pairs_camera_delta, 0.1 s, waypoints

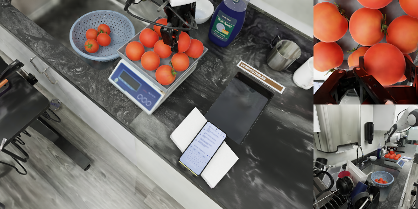R 70 -183 663, 14 55 82, 56 -73 40, 60. Camera 672, 6 -41 -91

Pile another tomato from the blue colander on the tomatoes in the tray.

position x=+2 y=+3 z=+2 rotation rx=-0.2 ry=+0.0 rz=-0.1 grip=-39
